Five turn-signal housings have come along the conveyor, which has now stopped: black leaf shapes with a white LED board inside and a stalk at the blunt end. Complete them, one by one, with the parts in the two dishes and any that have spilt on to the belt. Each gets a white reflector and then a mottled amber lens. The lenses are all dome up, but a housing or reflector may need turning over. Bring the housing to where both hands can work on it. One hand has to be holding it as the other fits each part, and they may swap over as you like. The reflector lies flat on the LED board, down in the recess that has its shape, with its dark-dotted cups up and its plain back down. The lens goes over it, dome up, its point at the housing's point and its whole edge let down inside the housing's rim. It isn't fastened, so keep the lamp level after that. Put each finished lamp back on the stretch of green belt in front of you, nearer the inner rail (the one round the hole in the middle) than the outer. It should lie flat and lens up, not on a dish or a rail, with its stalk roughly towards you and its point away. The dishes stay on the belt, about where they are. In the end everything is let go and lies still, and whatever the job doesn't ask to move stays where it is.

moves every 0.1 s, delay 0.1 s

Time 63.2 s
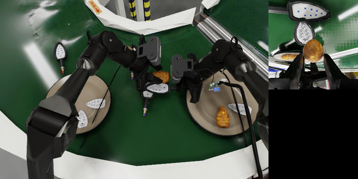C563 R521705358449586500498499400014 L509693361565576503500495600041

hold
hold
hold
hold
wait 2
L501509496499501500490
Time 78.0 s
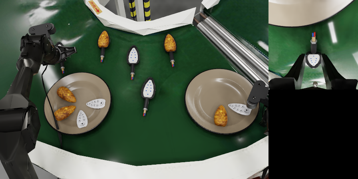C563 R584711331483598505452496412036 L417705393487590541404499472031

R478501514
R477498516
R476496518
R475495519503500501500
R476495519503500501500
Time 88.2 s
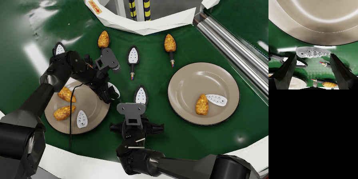C563 R488712336501565576400499503014 L470705358536592517458500591066

R503496502 L533484501507540498490
R504497502 L523483497505524496490
R504497502 L515481496503512496490
R503497502 L510478496503505495490
R502498502 L509476496502503495490
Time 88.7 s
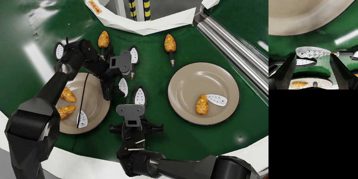C563 R488712336500564577400499501014 L476707360540592506497495600066

R502499501 L508476495502502495490
L508477495502502495490
L506479497502501496490
L504484498502501497490
L502490499
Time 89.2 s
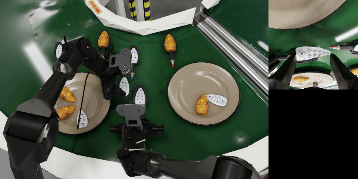C563 R488711336501564577400500501014 L478702359543590506498494600066

L501496500
hold
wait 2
L507503497
L514505494499500501490
L520507492498499501490
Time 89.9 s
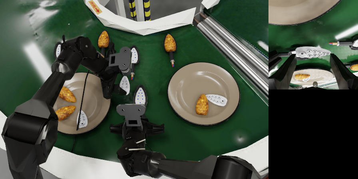C563 R488711336501564577400500501014 L479701359544590506499494600066

L522510490497499501490
L520513490497498501490
L519515491497498502490
L518518492496498502490
L516521493496498502490
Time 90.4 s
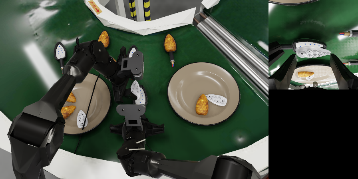C563 R488711336501564577400500501014 L489702354544590503500497600066

L509519496497498502490
L503516498498498502490
L500512500498498502490
L499510500
L499510500
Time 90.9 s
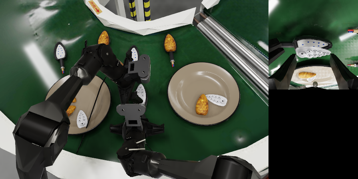C563 R488711336501564577400500501014 L492705352544590501500499600066

L499509501
L499507501
L498505500
L499503500
hold
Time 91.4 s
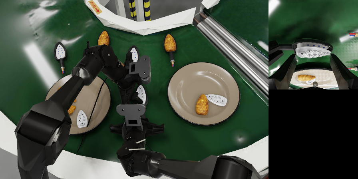C563 R488711336501564577400500501014 L491707353542591501499500600066

hold
hold
L499502499
L499503500
L500503500
L500503500
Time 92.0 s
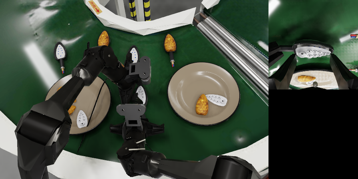C563 R488711336501564577400500501014 L491708352542591501498500600066

hold
hold
L500500500499501500514
L500500500499501500509
L500499500500501500505
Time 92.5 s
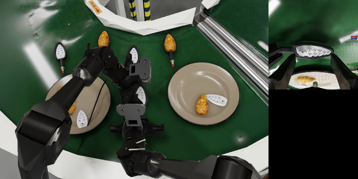C563 R488711336501564577400500501014 L491709352542591501498500600072

L500498501
hold
L500498501
L496489502500499500500
L492479504
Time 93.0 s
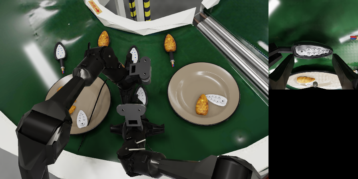C563 R488711336501564577400500501014 L491709353542591501498500600075

L472477514500483504500
L455478523499467508500
R506487493498498499490 L441481525499450512500
R513474486497497499490 L437483522499442513500
R516470488492484496490 L437486517501438512479
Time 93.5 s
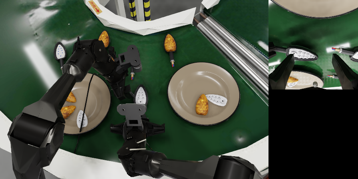C563 R490707335499564577400499500014 L477701360527595513457500590075

R515473494488471493490 L438490514504437511479
R508486499488460494490 L439492512507437509490
R501495501491455497490 L439492511510438509500
R494501500495459501490 L439492511514440507500
R488501500498463504490 L439491511517442507500
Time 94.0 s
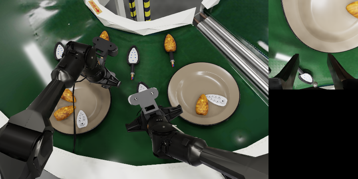C563 R499698336475575561410505457014 L457699363495596526404488527055

R485498502500471507490 L439492511521445506500
R483495505501477509490 L439491510523446505500
R482493509501482510490 L438492509526449504500
R481490513502486511490 L439492509528451504500
R481489518502488511490 L440493508530455503500
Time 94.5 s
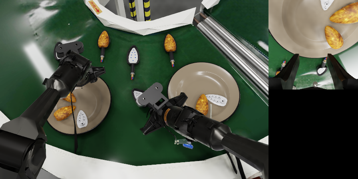C563 R501701337459580545429504430014 L436699366467588534415488449055

R480487524503489512490 L441493508530458503500
R481487527503488511490 L449496507526467503500
R484489527502486510490 L457498507521475504500
R486490527502481509490 L471497507514487505500
R487492526501475510490 L481495507508496506500
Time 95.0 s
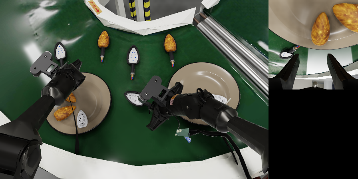C563 R499700341446579529451498413014 L420699367452579538451512414055

R487494527502468513490 L486494506503501508500
R487496527503462517490 L488494505501503508500
R486502527504471519490 L488494505501503508500
R484507526504482520490 L488494505501503508500
R482501518502494517490 L489495504501503507500
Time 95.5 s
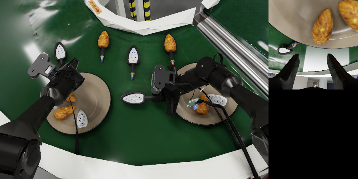C563 R500704350432574501497499400014 L419699368451578539452513413055

R482493513500501515490 L492496503501503506500
R482485510498505513490 L495497503500502504500
R483482509497507512490 L497498502
R483483509497507511490 L499499501
R484484509497507511490
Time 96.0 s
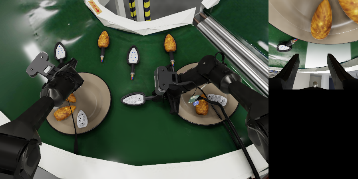C563 R500708352429570498504502400014 L417698369448575541449512415055

R485485508497507511490
R487487506497506509490
R490489506498505507490
R493491504498504505490
R495494503499503504490
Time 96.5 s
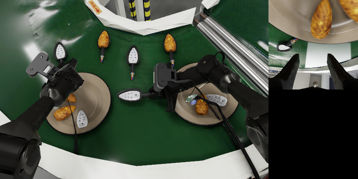C563 R497705353425566500500500400014 L417698369448575541449512415055

R497496501499501503490
R498498500
hold
hold
hold
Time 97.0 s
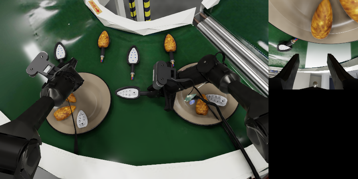C563 R496704354423563501498499400014 L417698369448575541449512415055

hold
L505505494499501501500
L511511488498503501500
L513519484495503502500
L515525484494503502500
L511527489494502502500
L507532492492502502500
L504524494494501501500
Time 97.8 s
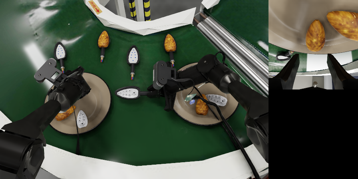C563 R496704354423563501498499400014 L421705365447575538446504416055

L503514495496501500500
L503507496
L503505495
L503505495
L502505495
L502504496
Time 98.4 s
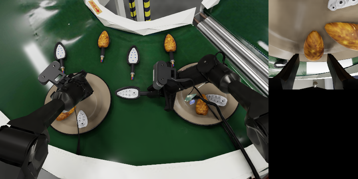C563 R496704354423563501498499400014 L421709364446576536445501416055

L501502497
hold
hold
hold
hold
L500500500501499500473
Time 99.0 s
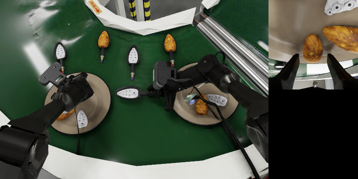C563 R496704354423563501498499400014 L421710363446577535445500417055

L500500500501499500473
L500500500501499500485
L500500500500500500488
L500500500500500500488
L500500500500500500488
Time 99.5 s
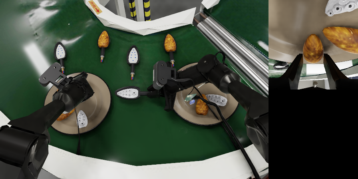C563 R496704354423563501498499400014 L421710363446577535445501416040

R500513501 L502486500500502500490
R500526501 L504472500501504500490
R500524501 L517465501494516500490
R501516501 L528461501487526500490
R502507500 L537468502481536500490
R502503500 L542475501479541500490
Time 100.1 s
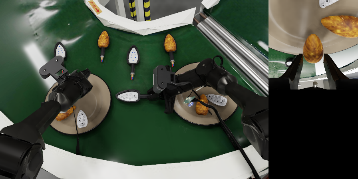C563 R496710354422563500500500400014 L427702363453580538431494428040

R502503499 L544482502479545499490
R501503499 L546486503481548498490
R501502499 L547487504484551496490
L548489505486553495490
L549491506489554493490
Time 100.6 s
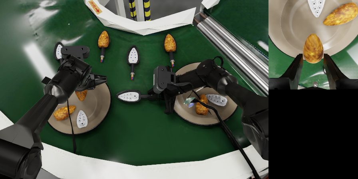C563 R496711354423563501498499400014 L446696359479592532402479496040

L549493508491555491490
L550495508495556489490
L551495508498557487490
L553495508502557484490
L554494509505557482490
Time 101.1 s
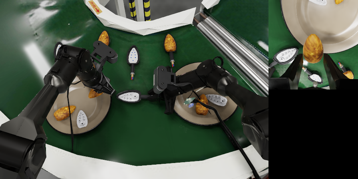C563 R496711354423563501498499400014 L461697356507597522424491564040

L555494509509556480490
L556493509512554477490
L552494509512545478490
L547493508511536479490
L534490508507520483490
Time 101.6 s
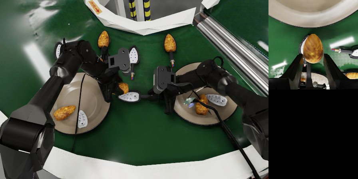C563 R496711354423563501498499400014 L478701355540592506494496600040

L524486507505508486490
L518483508503500488490
L516482508503498489490
L515482508502497490490
L515482508502497490490
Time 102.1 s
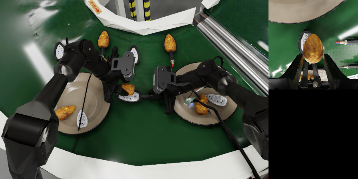C563 R496711354423563501498499400014 L480702356544590504503495600040

L514484506502497491490
L511489503501498492490
L509492502501498494490
L505494502501499496490
L503496501
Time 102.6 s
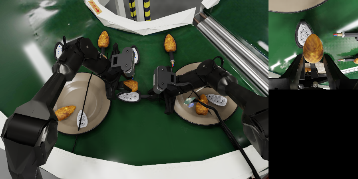C563 R496711354423563501498499400014 L483699357550586504501494600040

L501497500
hold
hold
hold
hold
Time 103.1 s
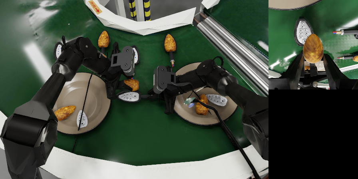C563 R496711354423563501498499400014 L484698357551586505500494600040

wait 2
L500510495498500501490
L501519490496500502490
L502526488494500503490
L502529488494500503490
L503522491495500502490
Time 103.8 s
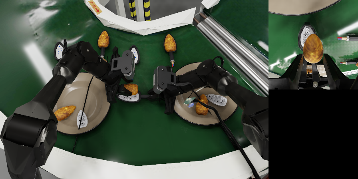C563 R496711354423563501498499400014 L483702355550586503499497600040

L503516494496501502490
L502510496497501501490
L502507497
L502507497
L502507497
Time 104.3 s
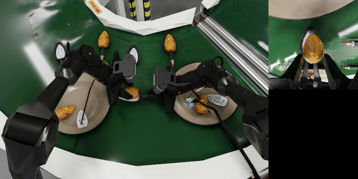C563 R496711354423563501498499400014 L483706354549587502498499600040

L502505497
L502503498
L501501498
hold
hold
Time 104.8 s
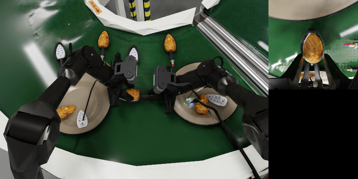C563 R496711354423563501498499400014 L484707353549587500499500600040

hold
L500500499
L501501499500501501490
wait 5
L500501500
L500502500499500501490
L500503500
L500503499
L500502499
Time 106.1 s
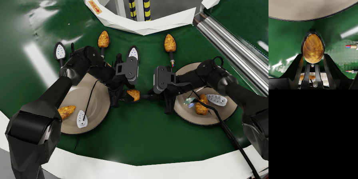C563 R496711354423563501498499400014 L484708353548588499500501600040

hold
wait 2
L500501500500500500515
L500501500500500500515
L500501500500500500510
hold
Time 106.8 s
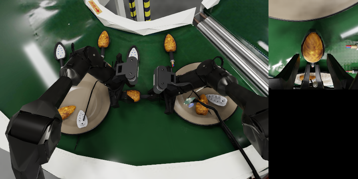C563 R496711354423563501498499400014 L484708353548588499500501600053

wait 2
L495490499500499500500
L491479498499497501500
L478477492494481505500
L465476487489465508500
L456483482485451511493
L450492480483444512493
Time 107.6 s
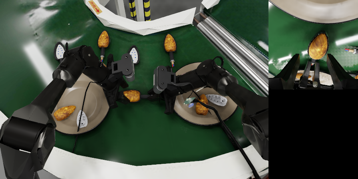C563 R496711354423563501498499400014 L479702349542591502478508597052

R500484502501503500490 L448499480484441513500
R500468504501505500490 L448501481487440513500
R501450513500513499490 L448504482490439512500
R502440522499521497490 L447506482492438512500
R502445530499531496490 L447509483494438512500
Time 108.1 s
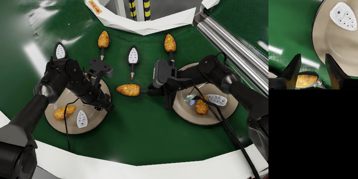C563 R496700356423564507490499400014 L461701340520598506413515547047

R503454534499538496490 L447511484495439512500
R504467536500540497490 L454514488496450512500
R505474538502540499490 L460516491497459511500
R505477541505537500490 L472512497499476508500
R505475543508535501490 L481507501500489506500
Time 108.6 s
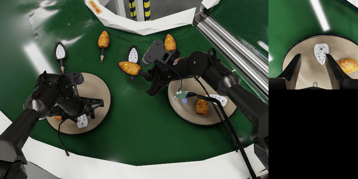C563 R496688362438572532448493415014 L446705334501600504403502477047

R505474546510533502490 L487504504501497505500
R504474548512531503490 L488503505501499504500
R502479549513530503490 L488503505501500504500
R500481549515529503490 L488503504501500504500
R500486548516530503490 L490503504501500504500
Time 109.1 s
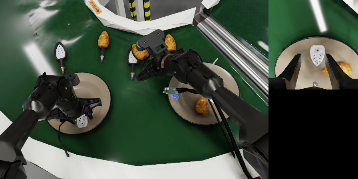C563 R500687372462575554415496447014 L444706334499600504404500471047

R498490546516530503490 L494502503
R497505545517528504490 L497502501
R497519544517525503490 L499502500
R495523535516514501490 L500502500
R494520527514505499490
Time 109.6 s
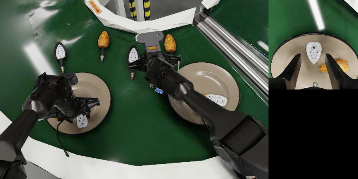C563 R501699383492572569400498491014 L442706335496600505404498471047

R493500522513498499490
R490484519513494499490
R489476517513492498490
R490474516513492498490
R490474516513492498490
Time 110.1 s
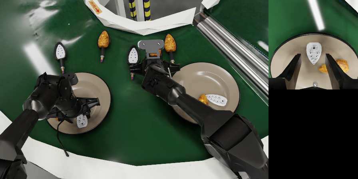C563 R502708384498571570400498499014 L442706335496600505404498471047

R490474516512492498490
R492477514511493497490
R495480511509494497490
R498485508507496497490
R499489506505498497490
